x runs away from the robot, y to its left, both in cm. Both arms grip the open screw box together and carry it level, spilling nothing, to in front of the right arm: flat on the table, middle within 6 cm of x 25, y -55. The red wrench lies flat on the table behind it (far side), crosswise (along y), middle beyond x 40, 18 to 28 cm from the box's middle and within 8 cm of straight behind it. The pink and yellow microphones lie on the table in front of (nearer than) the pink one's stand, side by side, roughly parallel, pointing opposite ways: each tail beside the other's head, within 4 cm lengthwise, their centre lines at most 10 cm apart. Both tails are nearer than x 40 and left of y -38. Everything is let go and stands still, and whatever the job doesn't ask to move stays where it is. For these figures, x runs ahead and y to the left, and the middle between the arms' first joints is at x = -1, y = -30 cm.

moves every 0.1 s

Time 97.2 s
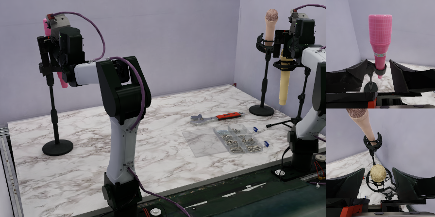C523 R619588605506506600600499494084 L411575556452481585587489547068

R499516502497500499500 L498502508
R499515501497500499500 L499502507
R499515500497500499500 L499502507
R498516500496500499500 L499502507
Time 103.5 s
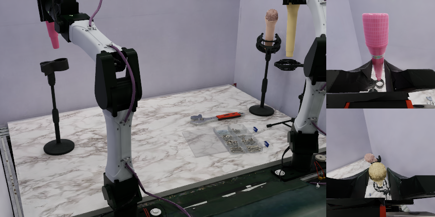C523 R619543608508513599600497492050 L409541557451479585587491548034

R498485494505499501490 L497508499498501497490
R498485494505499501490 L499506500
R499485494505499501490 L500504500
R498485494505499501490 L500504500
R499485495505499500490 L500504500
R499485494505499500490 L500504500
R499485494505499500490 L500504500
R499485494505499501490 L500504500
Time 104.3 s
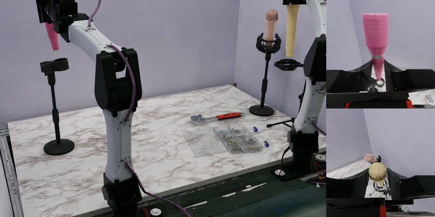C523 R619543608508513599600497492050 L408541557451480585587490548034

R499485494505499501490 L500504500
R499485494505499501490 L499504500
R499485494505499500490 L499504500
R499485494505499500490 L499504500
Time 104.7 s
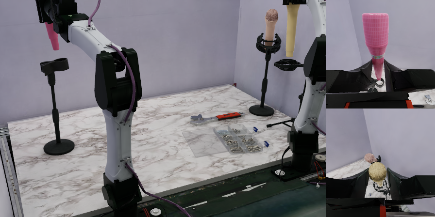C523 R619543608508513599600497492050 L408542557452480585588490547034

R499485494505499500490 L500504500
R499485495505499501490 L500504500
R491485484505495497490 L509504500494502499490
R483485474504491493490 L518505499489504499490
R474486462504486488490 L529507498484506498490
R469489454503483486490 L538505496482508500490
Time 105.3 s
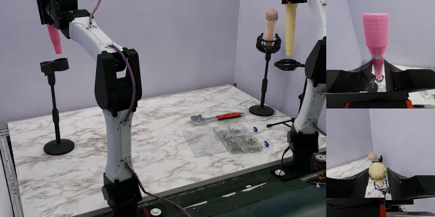C523 R615540602501510599600492500050 L411543556453490588588490546034

R473493459502485487490 L537507498483508501490
R476502464500485486490 L536522499481508500490
R477510470498486485490 L534533497480507500490
R477515474496486485490 L533536495480507500490
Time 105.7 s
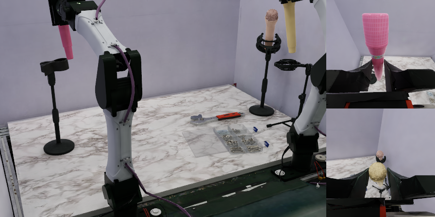C523 R607537590487507599597479514050 L421550556460506591591495540034

R477519474496486485490 L533536492482507501490
R480519473496487486490 L532536489484506502490
R481521472497487485490 L532538488486506502490
R488517480497491489490 L524524489490505503490
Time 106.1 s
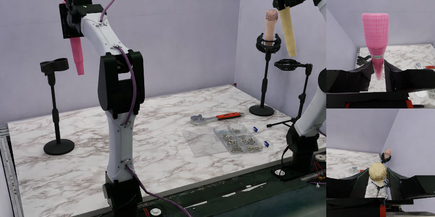C523 R599540581472511595590467530050 L430563555467523592594499534034

R490519482497492489490 L522523490491504503490
R491521483498493488490 L522524491490504503490
R486526480497490486490 L527533491488505503490
R491522486497493488490 L522524491490504503490
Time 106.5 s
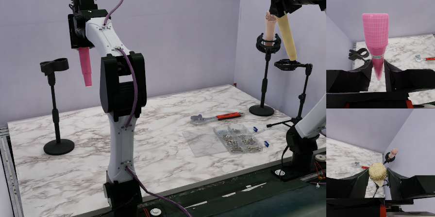C523 R594543574462513592583460540050 L435571554471531591595501530034

R495521486498495488490 L521524490490504503490
R495523485499495488490 L521525489489504503490
R490530481498492486490 L527532489487506503490
R496523486499495489490 L522524490489505503490
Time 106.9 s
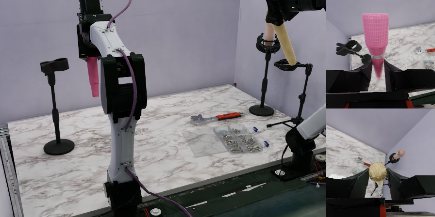C523 R588549567451519585571452552050 L443582552478543587597503523034

R500522489500498488490 L520525490488505503490
R499523490500497487490 L520526489488504503490
R493528485499494485490 L525532489486505503490
R493530485499493485490 L528539489483507502490
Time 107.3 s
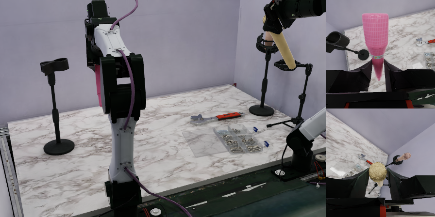C523 R584555561443523579559445559050 L450590551483554582598504518034

R496530487500495484490 L527539488483507502490
R498530489501496484490 L524538489483506502490
R497529490501496484490 L524543490482506502490
R496529490501496485490 L524547491481506502490
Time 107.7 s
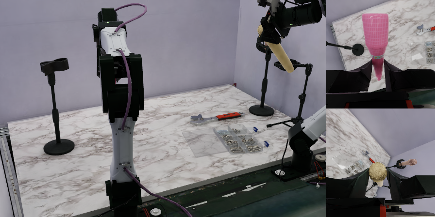C523 R579562555436531571542437565050 L458600548489565575599505510034

R495529491500496485490 L524550492480507501490
R493529491500495485490 L523551492480507501490
R491529492500494484490 L523550492480507501490
R488530492501493484490 L524549491481507501490
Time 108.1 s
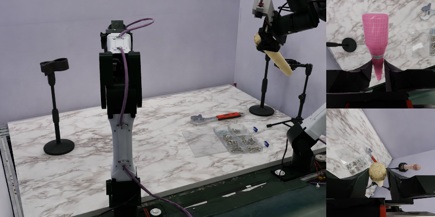C523 R576568551433538564528433569050 L465613547495577563600505502034

R484531491501491483490 L524549491481507501490
R481532489501489482490 L524549491481506501490
R479532488501488482490 L524549491481506501490
R485525491500491485490 L516536491486504502490
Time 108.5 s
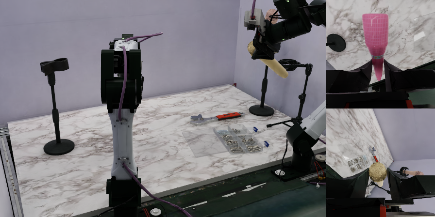C523 R570575548433546558512430571050 L473626546500587550600503494034

R484526491500490485490 L516536490485504501490
R482526490500489486490 L517536489485504501490
R479531489500487484490 L522542490483506501490
R474534487501486483490 L524549489482506501490
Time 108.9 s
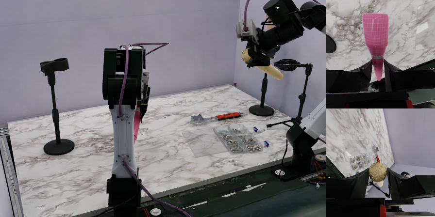C523 R566582546433555551497430571050 L478636546502592540599502489034

R469534486500484483490 L521552487483506500490
R470531486500485485490 L516547488486504500490
R468531486500484486490 L511544492491503500490
R467532485500484486490 L509541497495502500490
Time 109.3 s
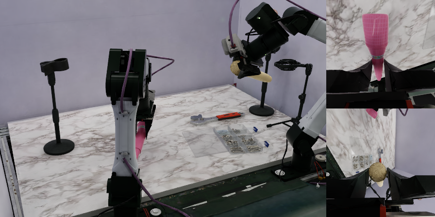C523 R556591542437565541475432570050 L481650543503596526599501486034

R469530486500485487490 L508537499498502500490
R468531485500485487490 L507531500
R468531485500485487490 L507525501
R469531485500485488490 L506520501
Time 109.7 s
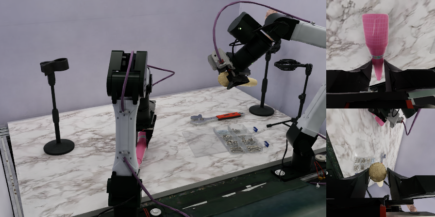C523 R546599538441574532457437565050 L482659543503597525599500486034

R469532485500485487490 L506517500
R472530486499486488490 L506516499
R476527487499488490490 L506514498
R480522489499490492490 L506512497
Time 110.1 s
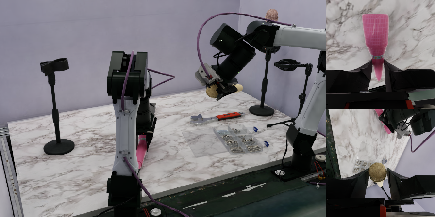C523 R538608535446581525443444560050 L482661544503596527599500486034

R484516491500491494490 L505511496498502500490
R488513492500493495490 L505510495498502500490
R490510493500494495490 L505510494497502500490
R492509494500495496490 L505510494497502500490
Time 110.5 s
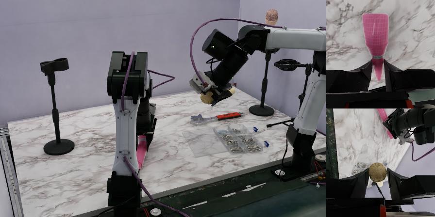C523 R534612533449583521436447556050 L482662544503596527599500486034

R492507495500495496490 L505510494497502500490
R492505496500496497490 L505511494497502500490
R492504496500496497490 L505511494497502500490
R492502496500496498490 L505512494497502500490
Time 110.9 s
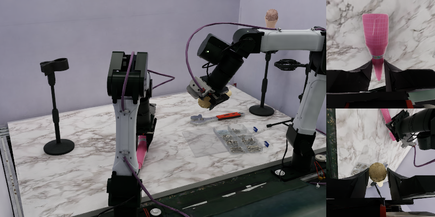C523 R532615532452585520433449554050 L482662544503596527599500486034

R494499496499497499490 L505512494497502500490
R496496497 L505512494497502500490
R497495498 L505511494497502500490
R498495498 L505511494497502500490
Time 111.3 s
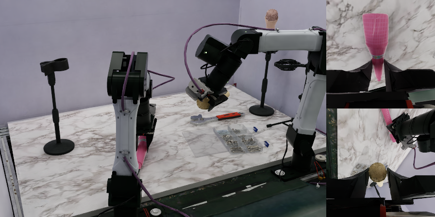C523 R531616531452586518431451553050 L482662544503596528599500486034

R499495499 L505510494497502500490
R499495499 L505509493497502500490
R499495499 L505508493497502501490
R499495499 L504507494497502500490
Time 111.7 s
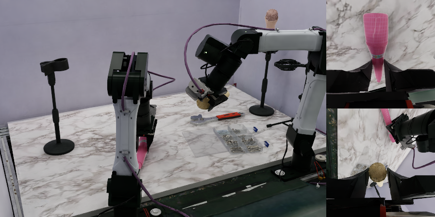C523 R531616531452586518431450553050 L482663544503596528599501486034

R499495499 L503507494497502500490
R499497499 L503507494497502500490
L504507494497502500490
R502502500 L504507494497502500490
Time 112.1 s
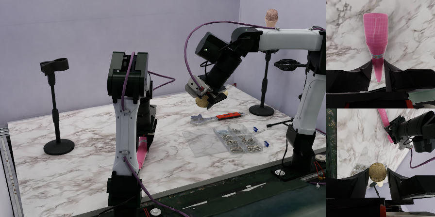C523 R530614531451585518432449553050 L482663544503596528599501486034

R503502500 L503507494497502500490
R503502500 L503507494497502500490
R503502500 L503507494497502500490
R503502500 L503507494497502500490
R503502500 L504507494497502500490
R503502500 L503507494497502500490
R503502500 L503507494497501500490
R503502500 L503506494497501500523
R502501500 L503506494497501500523
L503506494497502500522
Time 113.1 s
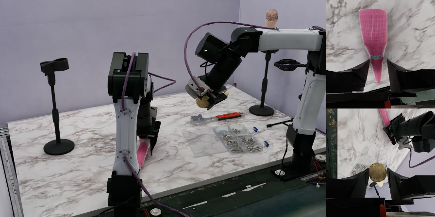C523 R530614531452586518431450553050 L483665543504597525599500485054

L501501497
L499495501
L500495501
L500495501
L500495501
L499495501
L499484501
L500474501
L497459499501499500500
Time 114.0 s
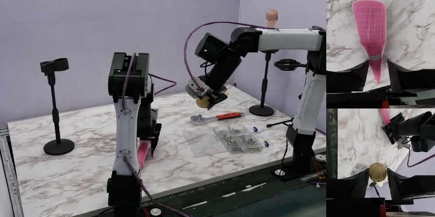C523 R530614531452586518431450553050 L483666541504597523599500485055

L495445498
L493436498503498501500
R494500497500498498490 L484439488504495501500
R487500494500496496490 L475446477504493501500
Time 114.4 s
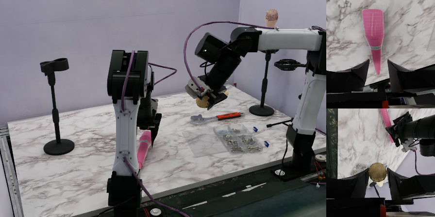C523 R530614531452586517430451552050 L483655541504597523599500485055

R482501492500494495490 L466456469503490501500
R477512490500492493490 L461463465502488501500
R476522488500490491490 L463470462500489501500
R473530487500489489490 L466473462500490501500
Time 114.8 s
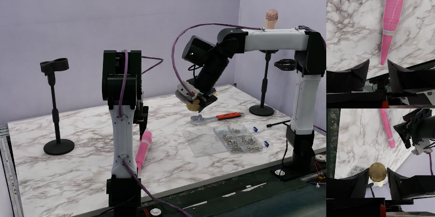C523 R521618528457589514423456547050 L473647534501597526600500497055

R479525489500491491490 L474477470500493501500
R478523488500491492490 L474477470501493501500
R477521487500490492490 L474476469501493501500
R471523485499488491490 L470475465501492501500
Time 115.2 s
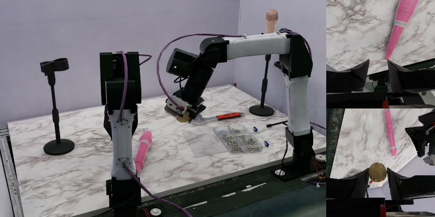C523 R513625524464593511416463539050 L465643527499597526600500506055

R477522488499490492490 L474476469501493501500
R480526488499490490490 L475476469501494501500
R482526487500490489490 L476478467500494501500
R476526485500488489490 L473478463500493501500
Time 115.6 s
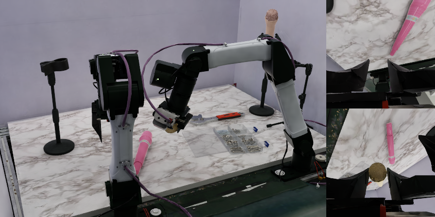C523 R503633520471595507410470531050 L457639520496596527599500515055

R482524487500490490490 L478480467500494501500
R488530489500490489490 L477478466501494501500
R491532491499491489490 L476478465500494501500
R488535489499491489490 L472476462500492501500
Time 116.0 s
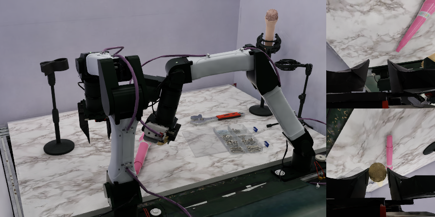C523 R497641517478597505405477523050 L450636514494596527597499523055

R492539491499493491490 L470474461501492501500
R500539494500495493490 L473472464502493502500
R506533497500497495490 L477470470503495502500
R506527500500498497490 L481470475503497503500
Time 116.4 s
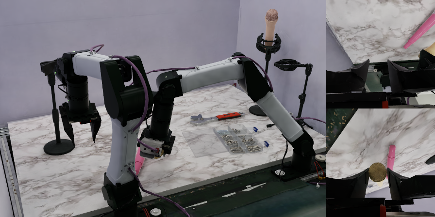C523 R494652515484599503403484517050 L439632503492597525594499535055

R505521500 L489474483503499503500
R504521500 L496478488503501503500
R505521501 L500481492503501503500
R507523501 L501482494503501503500
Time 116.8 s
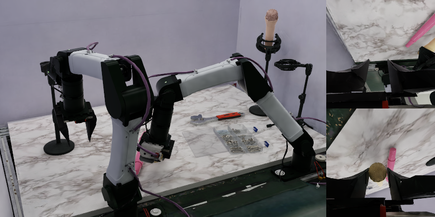C523 R493656515483598503403483516050 L437631501492597524593499536055

R508521501499500497490 L500482494503501503500
R508520501499501497490 L500482494503500503500
R507519501 L500482494503500503500
R508520501500501497490 L500482494503500503500
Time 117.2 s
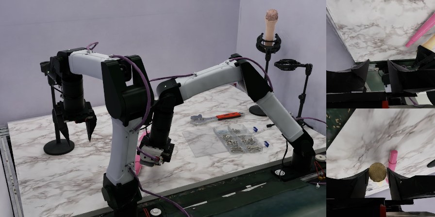C523 R493658515482598503403482516050 L437631501492597524594499535055

R509518501500501497490 L500482494503500503500
R510518502500501496490 L500482494503500503500
R509517501500501496490 L500482495503500503500
R509515501500500496490 L500482495503500503500
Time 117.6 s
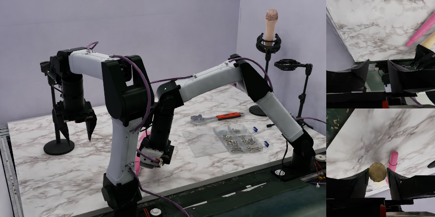C523 R493660515482598503403482516050 L437630501492597525594499535055

R509515502500500496490 L499483495503500503500
R510515502500501496490 L499487496502500502500
R511514502500501496490 L499489496
R511514502500501495490 L499489497
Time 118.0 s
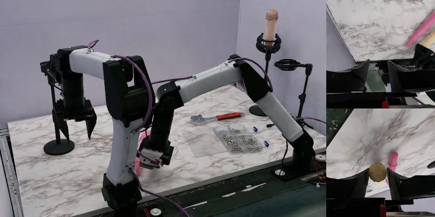C523 R492661515481598503403481516050 L437629500492596525594499535055

R511513502500501495490 L499489497502500502500
R511512502500501495490 L499489497502500502500
R511512502500501496490 L499489497502500502500
R511511501500501496490 L499489497502500502500
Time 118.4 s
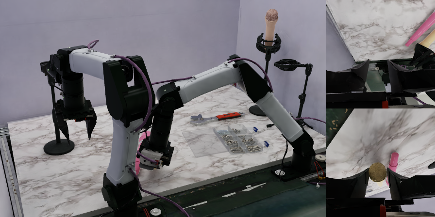C523 R492661515482598503403482516050 L437629500492596525594499535055

R511511502500501496490 L499489497502500502500
R511511502500501496490 L499490498502500502500
R511510502500500496490 L500493498
R511510502500500496490 L501497499
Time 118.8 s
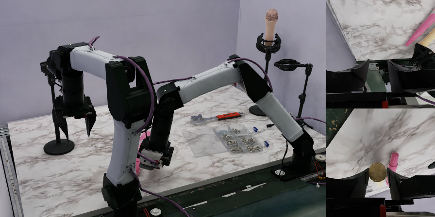C523 R492661515482598503403482516050 L437626500490596527594500535055

R511510501500501496490
R511510501500501496490
R511510502500501496490
R511510502500501496490
R511510502500501496490
R511510501500501496521
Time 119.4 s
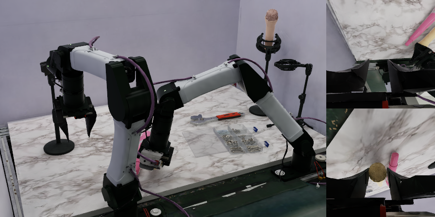C523 R492661515482598503403482516050 L437626499490596527594500535055

R511510502500501496521
R511510502500500496520
R511510502500500496500
R511510502500501496500
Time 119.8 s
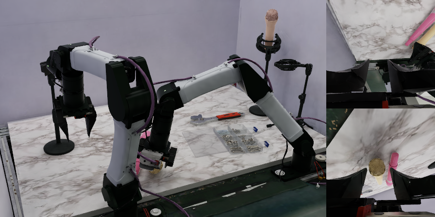C523 R492661515482598503403482516070 L437626500490596527594500535055

R511510502500501496500
R511510502500501496500
R511500502500501496500
R511490502500501496500
R515471502500501496500
R517452502500501496500
R531445502500501497500
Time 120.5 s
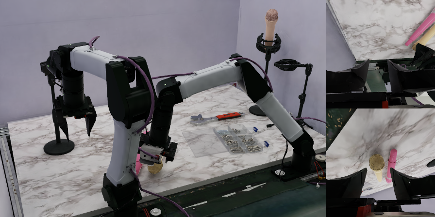C523 R493657515483599503403483516070 L437626500490596527594500535055

R547444503
R562449505500501497500
R571454505500501496500
R563467505500501496500
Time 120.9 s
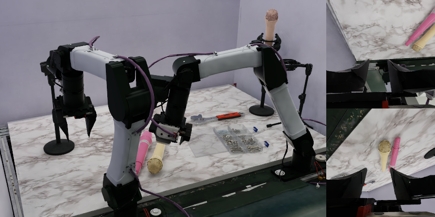C523 R506639515481598502403481515070 L437626500490596527594500535055

R553478504500501496500
R536492503500502495500
R526501503500502494500
R518505502500502495500
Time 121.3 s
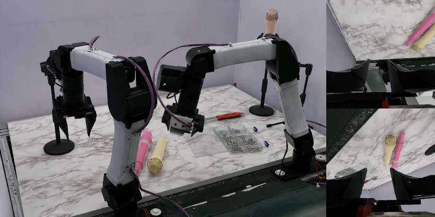C523 R513633515481598502403481514070 L437626500490596527594500535055

R517506502500502495500
R516506502500502495500
R516505502500502495500
R516505502500502496500
R516505502500502496500
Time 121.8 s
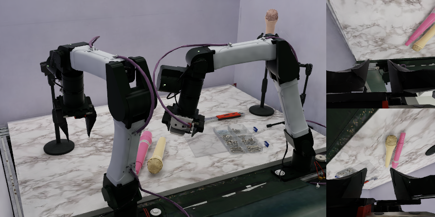C523 R513634515482598502403482514070 L437626500490596527594500535055

R515505502500502496500
R514503502500502496500
R514503502500502496500
R514503502500502496500
R514503502500502496500
R514503502500502496500
R514503502500502496500
R513503502500502497500
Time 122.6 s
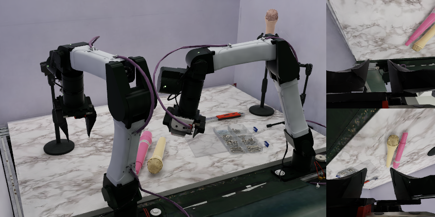C523 R515635516484599503402484515070 L437626500490596527594500535055

R510501501
R506498501
R503496500
R502497500
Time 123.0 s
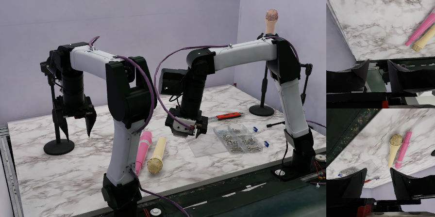C523 R517635516486599503402485516070 L437626500490596527594500535055

R502497500
R502498500
R502498500
R502498500
R502498500
R502498500
R501498500
R501498500
hold
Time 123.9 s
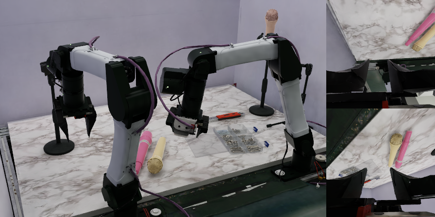C523 R517635516485599503402485516070 L437626500490596527594500535055

hold
hold
hold
hold
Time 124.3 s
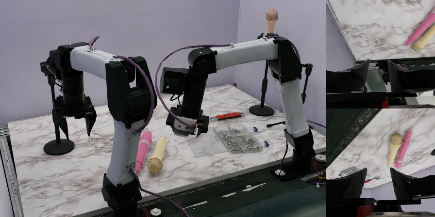C523 R517635516485599503402485516070 L437626500490596527594500535055

hold
hold
hold
hold
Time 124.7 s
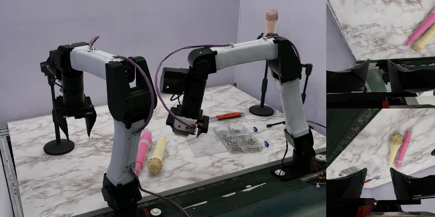C523 R517635516485599503402485516070 L437626500490596527594500535055

hold
hold
hold
hold
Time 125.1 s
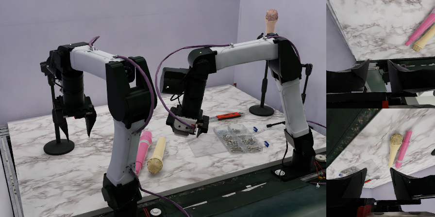C523 R517635516485599503402485516070 L437626500490596527594500535055

done
